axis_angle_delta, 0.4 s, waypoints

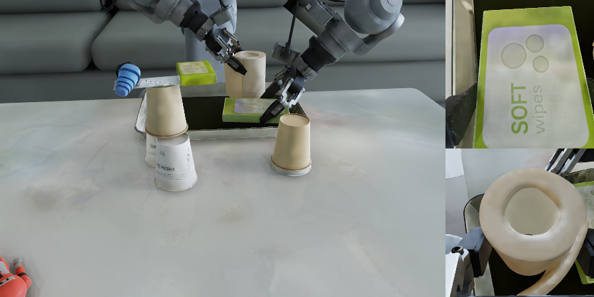R 205 84 91, 21 74 -64, 96 -27 1, 65. L 310 99 29, -6 -64 -76, -100 10 0, 92. Camera 1055 -10 383, -86 3 -51, 4 100 -1

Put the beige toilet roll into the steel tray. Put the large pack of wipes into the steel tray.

right position: -0.3 0.0 -1.7; rotation: -0.01 0.11 -0.99 3.8; gripper: 5.8
left position: -0.4 0.2 -1.7; rotation: 0.01 0.07 1.00 2.5; gripper: 8.2
